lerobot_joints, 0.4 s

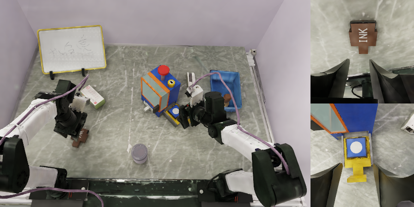R joints 16 73 27 9 -19 -10, 299 -168 78, 65 52 -56, 60 -80 -4, 66. L joints -7 77 47 -54 0 10, 196 284 67, 13 -4 -99, -29 -96 0, 42. Camera -175 -14 938, 52 -3 -86, 1 -100 4
{"right_j1.pos": 15.9, "right_j2.pos": 72.8, "right_j3.pos": 27.2, "right_j4.pos": 8.9, "right_j5.pos": -18.5, "right_j6.pos": -10.1, "right_grip.pos": 72, "left_j1.pos": -7.4, "left_j2.pos": 76.8, "left_j3.pos": 46.8, "left_j4.pos": -53.6, "left_j5.pos": 0.0, "left_j6.pos": 9.8, "left_grip.pos": 46}

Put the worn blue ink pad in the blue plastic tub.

{"right_j1.pos": 16.4, "right_j2.pos": 73.4, "right_j3.pos": 26.4, "right_j4.pos": 14.4, "right_j5.pos": -20.9, "right_j6.pos": -12.0, "right_grip.pos": 73, "left_j1.pos": -7.4, "left_j2.pos": 76.8, "left_j3.pos": 46.8, "left_j4.pos": -53.6, "left_j5.pos": 0.0, "left_j6.pos": 9.8, "left_grip.pos": 46}
